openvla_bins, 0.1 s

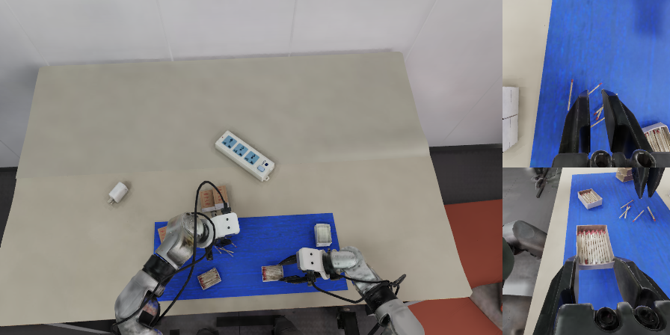R 77 254 955, -89 25 39, -6 -89 45, 32. L -54 182 988, 53 29 80, 17 89 -43, 12. Camera 1020, 1 -44 -90

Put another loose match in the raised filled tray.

128 128 128 128 128 128 97 125 127 133 127 128 127 39
